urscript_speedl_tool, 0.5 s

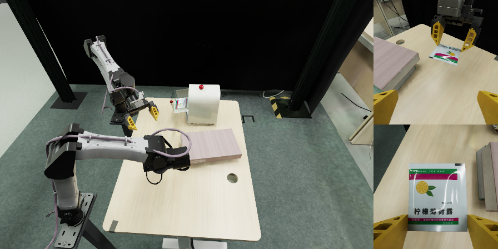R -117 703 482, -16 76 63, 97 0 24, 68. L -183 649 639, 53 43 -73, -81 -1 -59, 93. Camera 836, 0 72 70, 100 0 0

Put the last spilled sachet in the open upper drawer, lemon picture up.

speedl(in_tool([0.044, -0.026, 0.021, 0.13, 0.05, -0.15]), a=5) # right
rq_move(80) # right
speedl(in_tool([0.003, 0.036, 0.019, -0.13, 0.01, 0.08]), a=5) # left
rq_move(0) # left
